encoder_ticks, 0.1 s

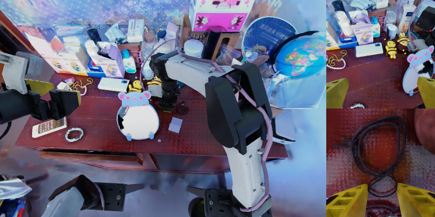R joints 33 131 104 -64 0 -48, 363 -7 14, -2 -2 -100, 99 -16 -2, 38. L joints 34 56 61 -57 42 33, 254 279 260, 76 -29 -58, -30 -95 8, 92. Camera 54 -3 556, 47 4 -88, 5 -100 -2
2423,3538,3227,1319,2050,1502,38,2434,2680,2742,1404,2520,2429,92

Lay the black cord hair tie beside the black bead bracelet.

2379,3496,3273,1236,2052,1464,35,2434,2680,2742,1404,2520,2429,92
